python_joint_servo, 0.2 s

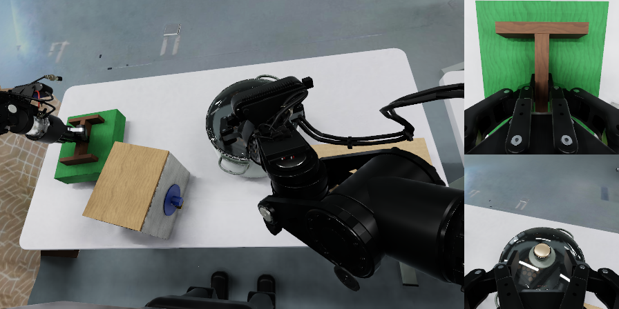R joints 120 -39 -43 118 -45 -17 -28, 455 -125 286, 78 30 -55, 36 -93 0, 65. L joints -82 31 39 -42 37 -44 3, 470 410 90, 24 4 -97, 17 -98 0, 17. Camera 166 -195 726, 38 20 -90, 10 -98 -18
right.servo_j([2.096, -0.688, -0.756, 2.052, -0.788, -0.302, -0.481])
right.gripper.move(0.065)
left.servo_j([-1.438, 0.544, 0.672, -0.730, 0.653, -0.764, 0.054])
left.gripper.move(0.017)

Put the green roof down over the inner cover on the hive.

right.gripper.move(0.066)
left.servo_j([-1.646, 0.712, 0.697, -0.981, 0.781, -0.820, 0.004])
left.gripper.move(0.000)
